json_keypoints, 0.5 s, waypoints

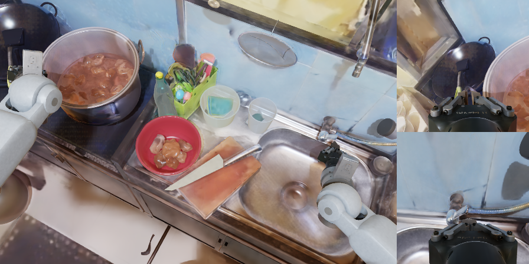R 546 -296 76, 81 -23 -54, -26 -97 2, 0. L 598 633 244, 62 56 -54, 32 -82 -47, 14. Camera 81 74 1007, 44 5 -90, 12 -99 0
{"right": {"points": [449.1, -268.8, 140.4, 549.1, -286.6, 75.7, 543.9, -305.9, 76.0]}, "left": {"points": [522.8, 566.1, 309.4, 603.2, 619.5, 236.2, 592.4, 647.0, 252.0]}}

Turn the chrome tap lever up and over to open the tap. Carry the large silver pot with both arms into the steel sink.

{"right": {"points": [464.3, -232.0, 158.7, 565.2, -249.2, 95.3, 560.0, -268.5, 95.4]}, "left": {"points": [523.5, 566.5, 309.7, 601.4, 625.7, 239.5, 594.9, 642.1, 248.9]}}
